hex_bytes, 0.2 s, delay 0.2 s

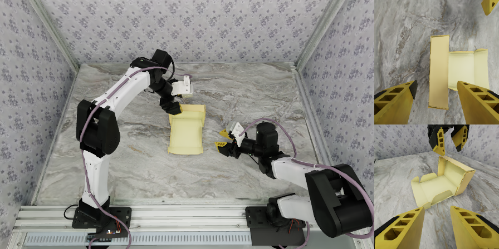R 119 756 377, -82 35 45, 49 0 87, 40. L -34 720 520, 53 85 4, -2 5 -100, 65. Camera 855, -1 86 50, 100 1 0

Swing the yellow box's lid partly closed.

8008008008008008008E08037FF8048008008004B8
